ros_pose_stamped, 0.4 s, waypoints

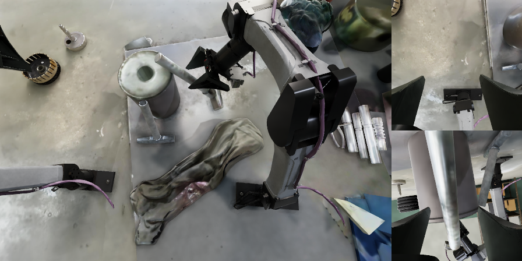R 351 -50 168, -27 64 -72, -96 -21 17, 76. L 275 378 304, 44 0 -90, 1 -100 0, 87. Camera 71 -99 630, 23 5 -97, 8 -100 -3
right_pose: {position: {x: 0.3508, y: -0.0501, z: 0.1681}, orientation: {x: -0.702, y: 0.605, z: 0.337, w: 0.167}}
right_gripper: {position: 0.0756}
left_pose: {position: {x: 0.2754, y: 0.3782, z: 0.3037}, orientation: {x: 0.974, y: 0.008, z: 0.225, w: 0.000}}
left_gripper: {position: 0.0870}

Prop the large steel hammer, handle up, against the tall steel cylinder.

right_pose: {position: {x: 0.3633, y: -0.1073, z: 0.2091}, orientation: {x: -0.673, y: 0.623, z: 0.336, w: 0.214}}
right_gripper: {position: 0.0864}
left_pose: {position: {x: 0.2755, y: 0.3781, z: 0.3039}, orientation: {x: 0.974, y: 0.008, z: 0.226, w: 0.000}}
